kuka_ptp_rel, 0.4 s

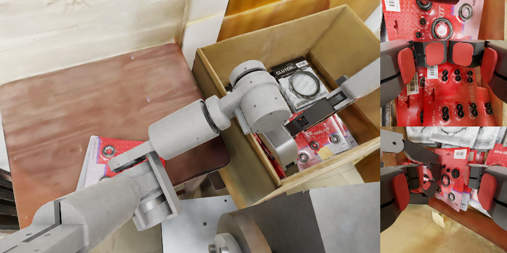R joints 5 54 135 83 -34 47 -12, 315 -161 -60, -21 50 -84, 32 -78 -54, 98. L joints -112 -110 158 -94 -28 94 -11, 250 -117 -144, -13 -48 -87, -94 -23 27, 0. Camera 72 266 622, 36 -14 -92, -11 -99 11

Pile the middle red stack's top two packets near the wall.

R: PTP_REL {A1 1.62, A2 -1.70, A3 -1.80, A4 4.32, A5 -1.56, A6 -2.36, A7 1.11}
R: GRIP(105.6)
